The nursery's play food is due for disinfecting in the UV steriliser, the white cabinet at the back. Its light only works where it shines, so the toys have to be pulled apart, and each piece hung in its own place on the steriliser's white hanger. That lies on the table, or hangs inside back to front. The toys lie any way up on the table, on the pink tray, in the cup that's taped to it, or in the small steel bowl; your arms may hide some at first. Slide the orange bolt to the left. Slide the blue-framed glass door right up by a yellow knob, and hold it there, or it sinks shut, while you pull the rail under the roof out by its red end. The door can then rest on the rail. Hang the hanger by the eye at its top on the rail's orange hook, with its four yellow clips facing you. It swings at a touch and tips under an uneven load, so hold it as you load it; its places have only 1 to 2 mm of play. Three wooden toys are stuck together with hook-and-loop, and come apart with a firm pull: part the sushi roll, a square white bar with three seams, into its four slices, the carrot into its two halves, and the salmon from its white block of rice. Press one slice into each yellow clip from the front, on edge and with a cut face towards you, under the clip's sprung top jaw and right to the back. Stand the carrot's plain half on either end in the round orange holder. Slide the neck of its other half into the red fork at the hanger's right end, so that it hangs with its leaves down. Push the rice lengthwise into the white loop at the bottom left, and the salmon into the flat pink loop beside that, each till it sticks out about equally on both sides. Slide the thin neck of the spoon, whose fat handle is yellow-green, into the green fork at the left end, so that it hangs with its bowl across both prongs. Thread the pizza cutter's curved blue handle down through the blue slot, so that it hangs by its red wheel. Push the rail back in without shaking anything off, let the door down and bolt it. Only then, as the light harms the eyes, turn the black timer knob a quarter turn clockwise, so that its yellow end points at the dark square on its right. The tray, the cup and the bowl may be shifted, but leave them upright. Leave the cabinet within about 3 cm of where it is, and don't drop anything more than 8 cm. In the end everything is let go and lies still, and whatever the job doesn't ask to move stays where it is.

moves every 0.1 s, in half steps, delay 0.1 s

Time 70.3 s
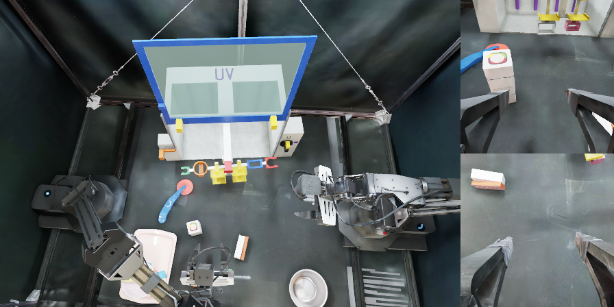C567 R547698293442582504508500600061 L485732268502537593400506499061

L461530518496482504500
L461528522494480504500
L469520522494482502500
L481508515496488500500
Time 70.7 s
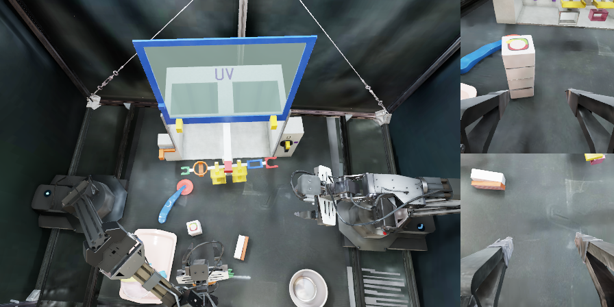C567 R547698293442582504508500600061 L479738270491539591401504489061

L485500513496488500500
L485496513496488498500
L487492515496488498500
L489492515496488498500
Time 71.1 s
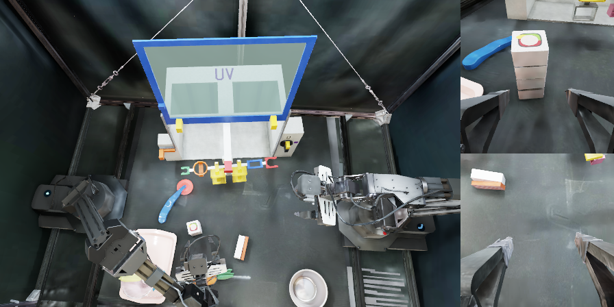C567 R547698293442582504508500600061 L476739273485541590402503482061

L489490513496488496500
L489490513496488496500
L490490510496492498500
L494488508498494498500
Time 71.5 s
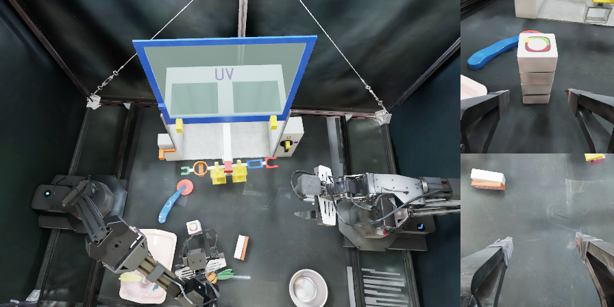C567 R547698293442582504508500600061 L474740275480542588403503476061

L498488504
L500490502
L500488502
L498488502
L498488500
L500488502
L500488500
L500488500
L500488500
L500488500
L500488500
L500488500
L500488500
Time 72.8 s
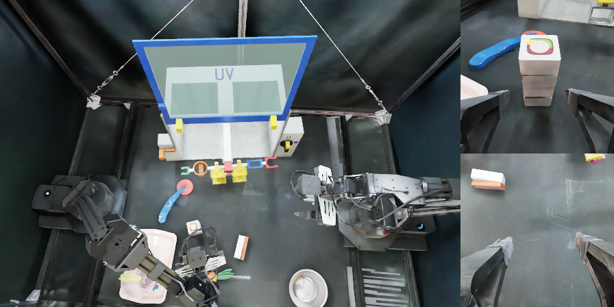C567 R547698293442582504508500600061 L474740275479543588403503475061

L500490502
L498494500
hold
hold
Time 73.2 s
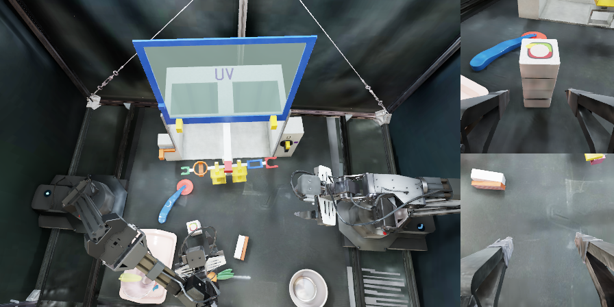C567 R547698293442582504508500600061 L474739275479543588403504475061

hold
L498502506502498500500
L497506514504498502500
L495510522506498504500
L495514526506498504500
L497514524506498502500
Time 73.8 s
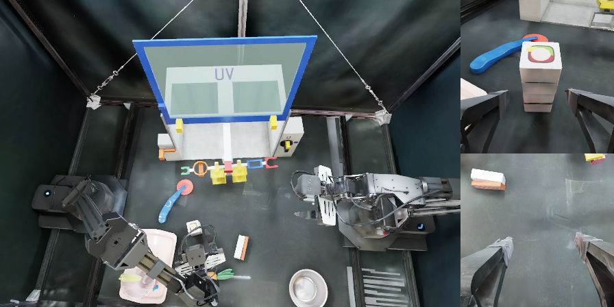C567 R547698293442582504508500600061 L473739278477541588404504473061

L497516520506500502500
L497516516506500504500
L497516516506500504500
L497518516506500504500
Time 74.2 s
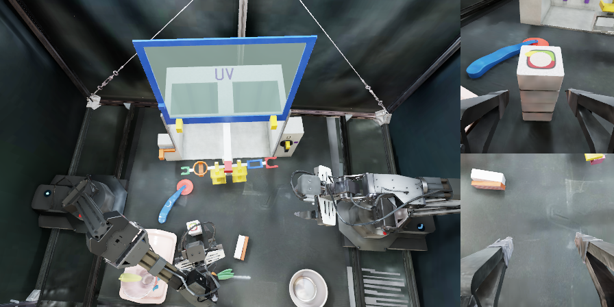C567 R547698293442582504508500600061 L473740280477539589404505473061

L497520518506498504500
L497518512504500504500
L498516508
L498516504
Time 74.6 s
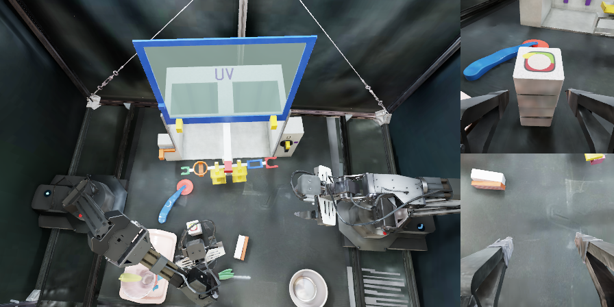C567 R547698293442582504508500600061 L473741282476538589404505472061

L498514504
L498514504
L498512504
L498512504
L498512502
L498512502
L498512502
L498512504
L498512502
L498510502
L498510502
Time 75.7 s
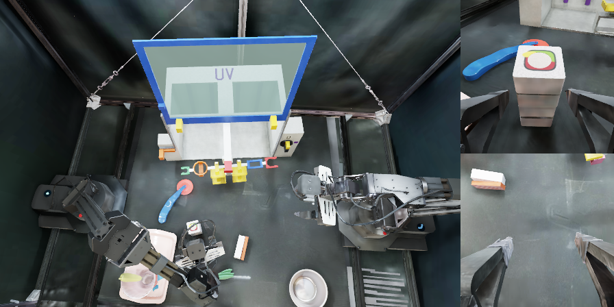C567 R547698293443582504508500600061 L472741282476537590404504472061

L498510502
L498510502
L498510502
L498510502
L500510502
L500510502
L500506500
L500504502
L500506502
L498504500
L500504500
L498506500502500502460
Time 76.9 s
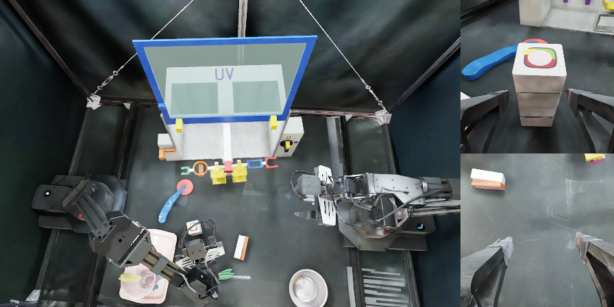C567 R547698293443582504508500600061 L472742282476537590404504473061

L498506500502500502460
L498504500502500502460
L500504500500500502464
R496504498 L500502500500500502464
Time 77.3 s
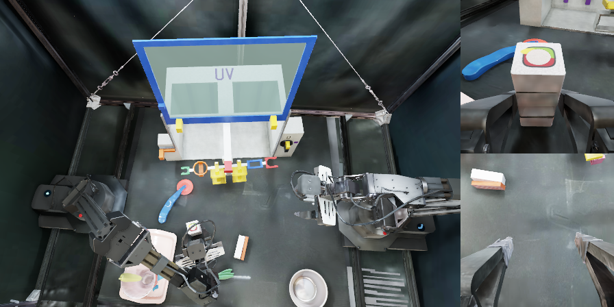C567 R547698293443582504508500600061 L472742283476537590404504473037

R492506496498500500500 L500504500500500502464
R467520488488502507500
R445532481481504513500
R455530486483504511500
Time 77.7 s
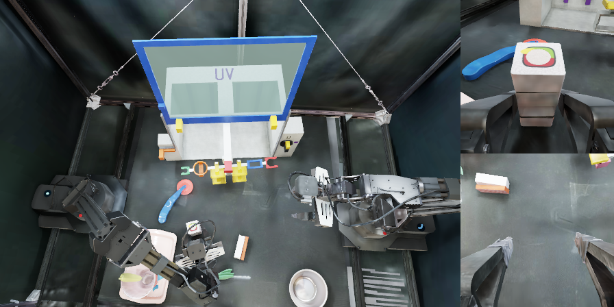C567 R543700290440580500507506600061 L472742283476537590404504473037

R453530484483506515500 L500496502
R445534481479508521500 L500488502
R447534481481508521500 L500484500
R445536479483510521500 L500472502498498498490
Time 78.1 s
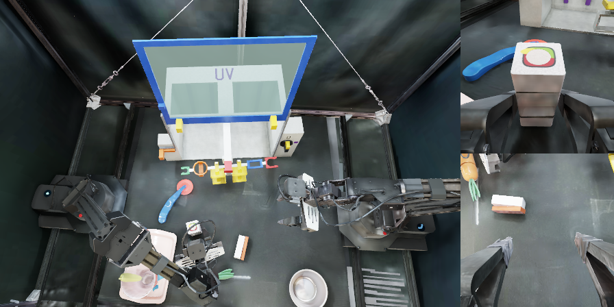C567 R534705287431572494509517598061 L472742283475536590404503472037

R443540473485514521500 L502458502494498494490
R447536475487512519500 L502454502492496492490
R447540475493514516500 L504462504485494489490
R443546481497518514500 L504476506479492485490
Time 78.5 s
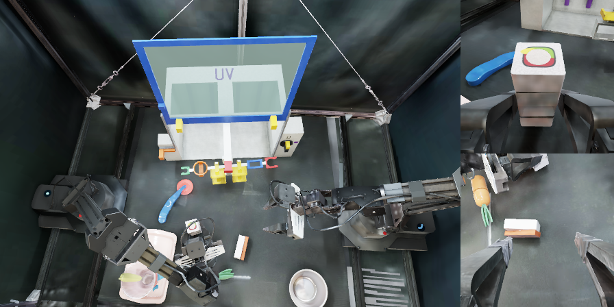C567 R524712282423564493513526596061 L472737283475540588405505471037

R447538481499516514500 L504480506477492483490
R469526487502512506500 L504486504483496487490
R464528492506518506500 L504488504481496487490
R447534491508524508500 L504488502477494483490
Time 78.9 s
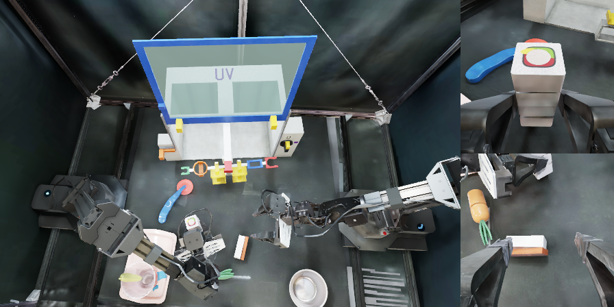C567 R517719279420560500518525595061 L473736284475551582406508467037

R443536487510524510500 L506488506475492481490
R439536485515526511500 L506488506473490477490
R437540487521528511500 L506490506471490477490
R447530491518522509500 L504492504475492481490
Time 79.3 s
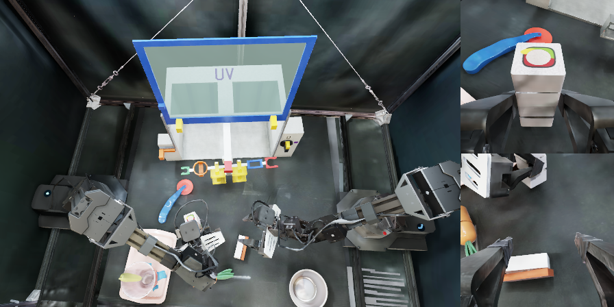C567 R507728277419555518532518593061 L474735285477565572409512460037

R448530493520524509500 L504492504473490479490
R442534495524530509500 L504494504469488475490
R456522494518522507500 L504494502475492481490
R462518492516522507500 L506494504475492481490
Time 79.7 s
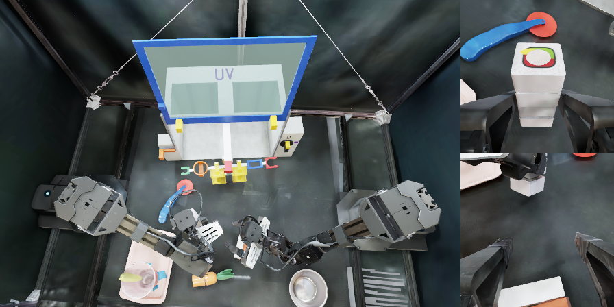C567 R498735275421549536545506589061 L474735286481578560413516453037

R458520496516526509500 L504498500471490477490
R464516496514520507500 L506496502465488474490
R476504495508512508500 L506498504463486472490
R486492499504506506500 L506500502463486472490
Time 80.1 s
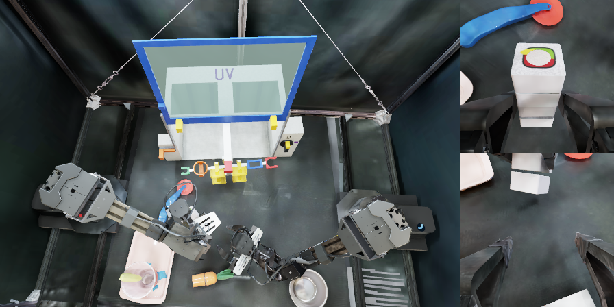C567 R493740275425544549555500584061 L475735286489589543419517444037

R492486500 L508502500463486472490
R494484498 L508502496461488472490
R494484496 L508504496461488472490
R494484496 L508506496463488472490
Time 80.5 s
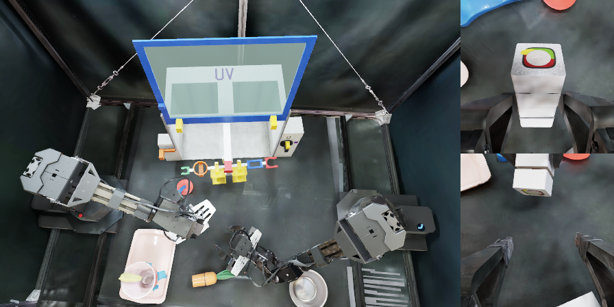C567 R493741275425543551556500583061 L476736287502598522427516434037

R494484498 L508508494463488472490
R494484498 L508508492463488472490
R494484498 L508510492463486472490
R494484498 L510512492463486474490
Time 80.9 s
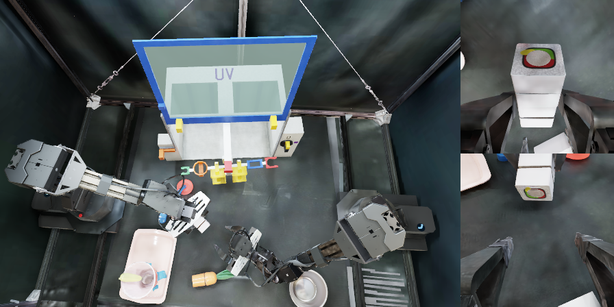C567 R493741275425543551556500583061 L477737286516599501434512426037

R494484498 L510512490463486472490
R494484498 L512512489463484472490
R494484498 L512512489463482472490
R494484496 L510518492469484479490
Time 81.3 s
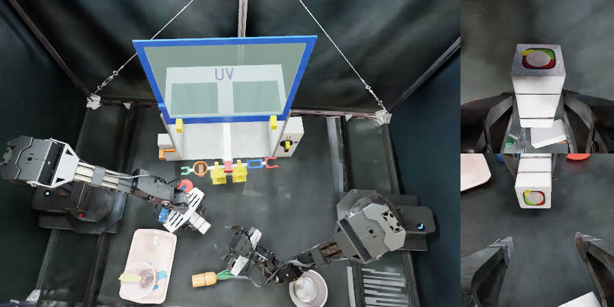C567 R493741275425543551556500583061 L477740284532593481439505421036

R494484498 L510522496475484483490
R496486498 L506522498484488491490
R496486500 L502524500490490498490
R496486498 L502524502496492502490
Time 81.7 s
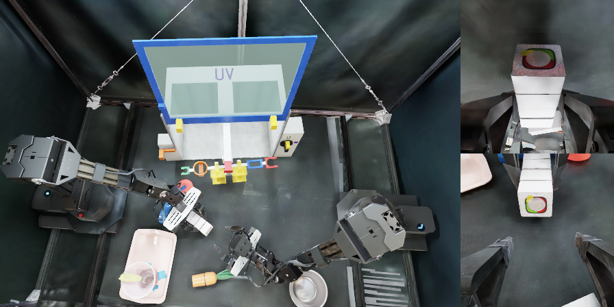C567 R493740275425542551556500583061 L479742284540587473443501418036

R496488498 L500526502
R496488498 L500526502
R496488498 L500524502
R496488500 L498520500
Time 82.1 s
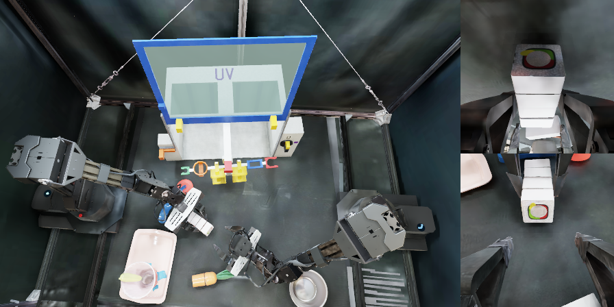C567 R493740275425542551556500583061 L479745284541587473444500417036

R498488500 L498518500
R498488500 L498514500
R498490500 L498512500
R498490500 L498510500
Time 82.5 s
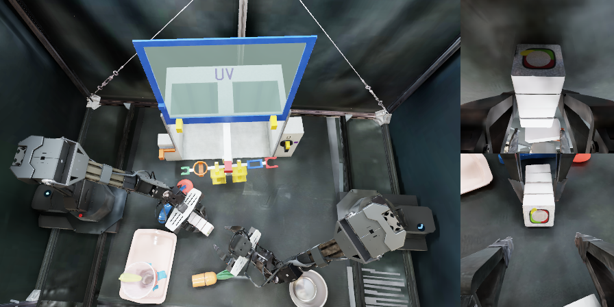C567 R493740275425542551556500583061 L479746284541587473444500417036

R498490500 L496510500
R498492500 L498508500
R500496500 L496510500
L496510500
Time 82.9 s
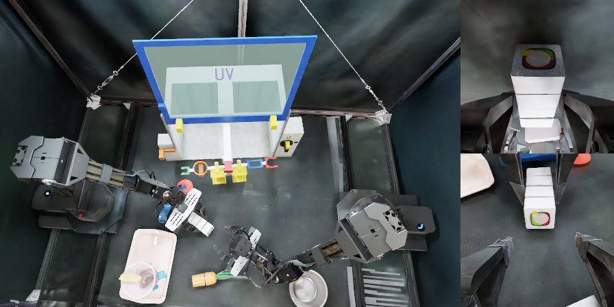C567 R492739275425542551556501583061 L479746284541587473444500417036

L496510500
L496510500
L496510500
L496510500
L496510500
L498510500
L498510500
L496510500
L498510500
L498510500
L496508500
L496510500
L498510500
L498510500
L498510500
L496510500
L498510500
L496510500
L496508500
R498500500498500498500 L496508498
R496498502496500496500 L496508498
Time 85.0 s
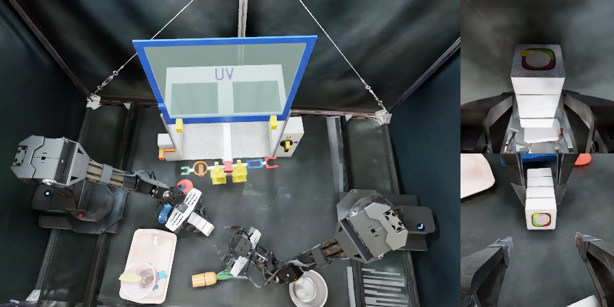C567 R492739274425542550556501583061 L479746284541587473445500417036

R494498502494502492500 L496508496500500500490
R488494507494504490500 L496506494
R484496509491506488500 L496506494
R481494515490506490500 L496506494498502502490
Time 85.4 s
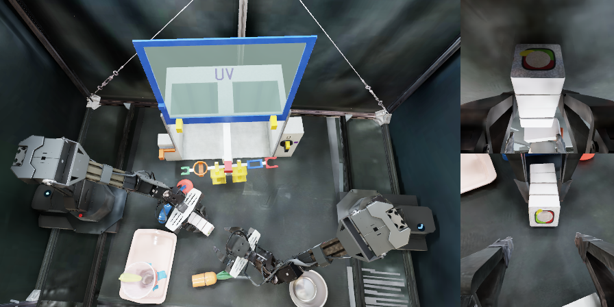C567 R492739274427548549556499583061 L479746284541587473445500416036

R473502519492506494500 L498504494
R467510524494506496500 L496506494
R467520526 L496506496
R471530527 L498506496
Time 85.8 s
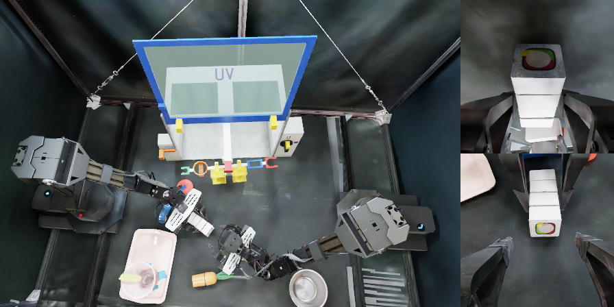C567 R487738276429551549557501582061 L479746284541587472444500417036

R475530523 L496508496
R479528519 L498508498
R487524515 L496506496
R487522515 L496506496
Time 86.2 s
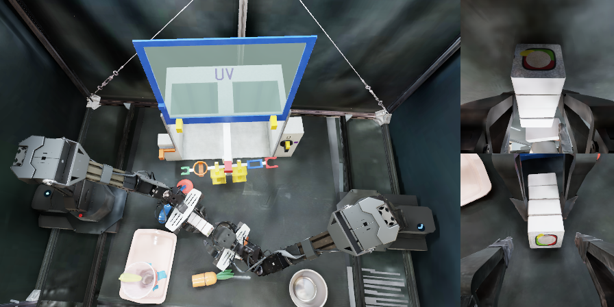C567 R484741278430552549558501582061 L479746284541587472444500417036

R487522515 L496506496
R485524517 L496508496
R485524519 L498506496
R489520515 L496506496
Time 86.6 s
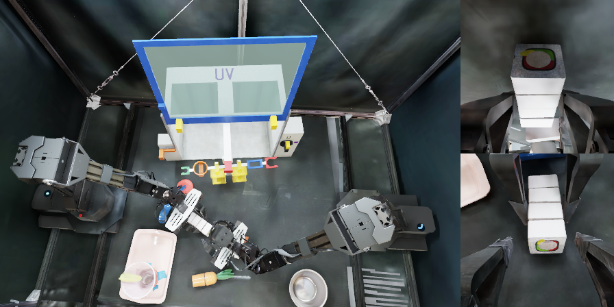C567 R482742279430552549558501582061 L479746284541587472444500417036

R493518512 L496506496
R496516508 L498506496
R496516508 L496506496
R498516508 L496506498
R496514508 L496506498
R496514508 L498506496
R498516508 L496506496
R496516508 L498506496
R496516508 L496506496
R496514508 L496506498
R496516510 L496506496
R496516510 L496506496
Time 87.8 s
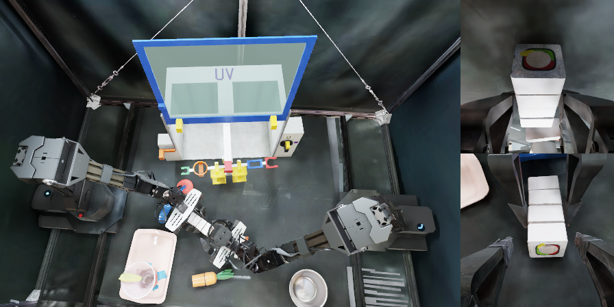C567 R482743280430552549558501582061 L479746284541587472444500417036

R498510508 L496506496
R498508506 L498506496
R498510504 L496506496
R498510504 L498504498
R498510504 L496506498
R500510504 L498506498
R498508504 L498506498
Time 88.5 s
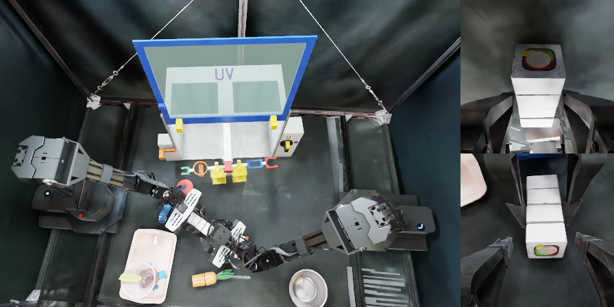C567 R482743280430552549558500582061 L479746283541587472444500417036

R500508504 L498506498
R498506504 L498506498
R498506504 L498506498
R500506504 L498506498
R500508502 L498506498
R500506504 L496506498
R500506504 L498506498
R500508504
R500506504 L498504498
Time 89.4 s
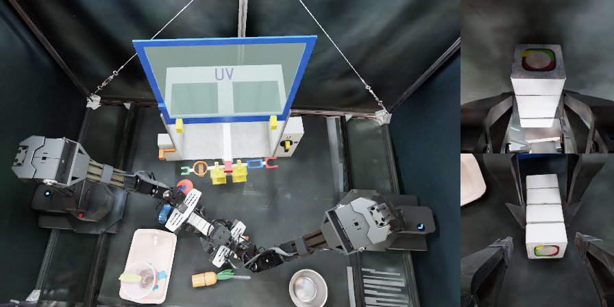C567 R481743280430552549558500582061 L479746284541587472445500417036

R500506502 L498504498
R498506502 L498504498
R498506502
R500506502 L498504498
R500506504 L498504498
R500506504 L498504498
R500510502 L498504498
R500510504 L498504498
R500512500 L498504498
R498510498 L498504498
R500508500 L498502498
R500506500
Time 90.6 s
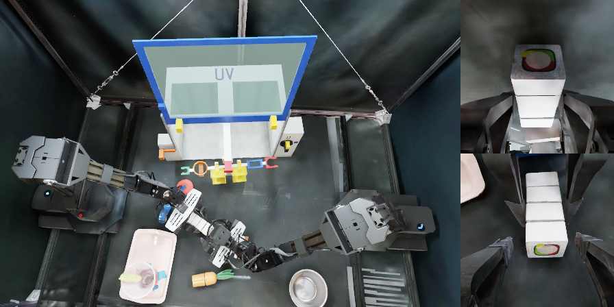C567 R481744280430552549558500582061 L479746284541587472445500417036

R500506500 L498502498
R500506502 L498504498
R500506502 L498504498
R500506502 L498504498
R500504502 L498502498
hold
